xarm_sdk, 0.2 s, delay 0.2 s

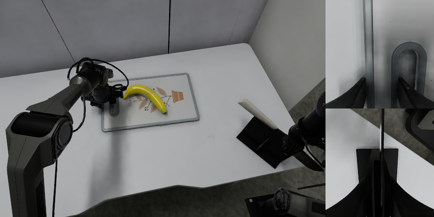R 161 -396 96, -7 -5 -100, -56 83 0, 20. L 462 166 13, 12 4 -99, -4 -100 -4, 39. Camera 14 22 700, 49 -9 -87, -17 -98 0
right.set_servo_cartesian([160.5, -396.4, 96.2, 179.9, -5.2, -145.7])
right.set_gripper_position(171)
left.set_servo_cartesian([462.3, 166.1, 13.3, -177.5, -6.6, -2.5])
left.set_gripper_position(329)

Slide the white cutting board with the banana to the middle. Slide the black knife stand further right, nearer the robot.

right.set_servo_cartesian([160.6, -396.3, 96.3, 179.9, -5.2, -145.6])
right.set_gripper_position(4)
left.set_servo_cartesian([477.4, 153.0, 29.2, -179.4, -9.0, -0.9])
left.set_gripper_position(0)
